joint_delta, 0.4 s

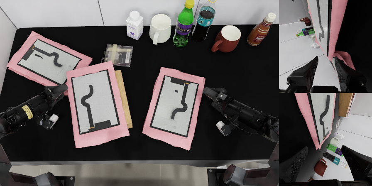R joints -33 89 -21 -88 -59 -77, 285 -266 77, 65 59 -47, 17 50 85, 100. L joints 30 92 -31 90 -63 72, 322 271 98, 65 -64 -42, -9 48 -87, 49. Camera -11 -3 857, 39 0 -92, -4 -100 -1

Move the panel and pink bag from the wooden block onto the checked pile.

R500500500500500500499 L505518514500499519501
